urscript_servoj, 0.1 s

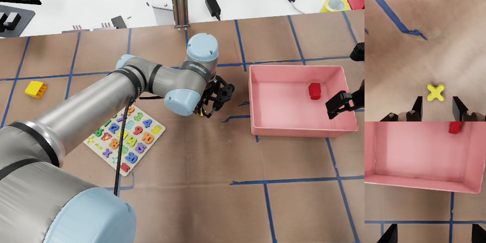R joints 67 -101 114 -104 -90 -23, 427 -410 251, 0 0 -100, 0 -100 0, 87. L joints -116 -130 -81 -59 90 -257, 579 -58 49, 0 0 -100, -77 63 0, 40. Camera 186 -21 808, 41 4 -91, -4 -100 -6
servoj([1.1730, -1.7554, 1.9851, -1.8114, -1.5744, -0.3990]) # right
rq_move(0) # right
servoj([-2.0274, -2.2673, -1.4116, -1.0276, 1.5749, -4.4831]) # left
rq_move(139) # left

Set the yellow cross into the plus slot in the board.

servoj([-2.0290, -2.2905, -1.4205, -0.9957, 1.5750, -4.4837]) # left
rq_move(138) # left
